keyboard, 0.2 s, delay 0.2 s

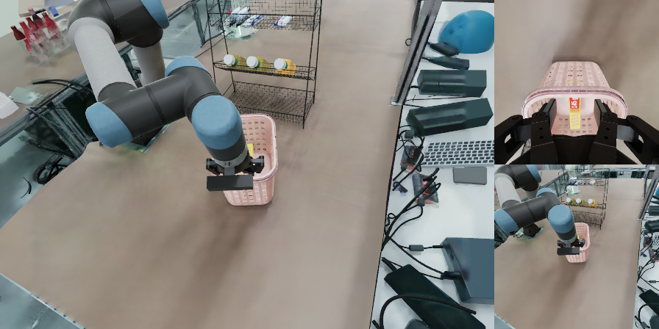R -80 535 446, 0 93 38, -100 -1 3, 46. Camera 763, -8 75 66, 99 11 0

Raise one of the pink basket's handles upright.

> f10 s6 i1
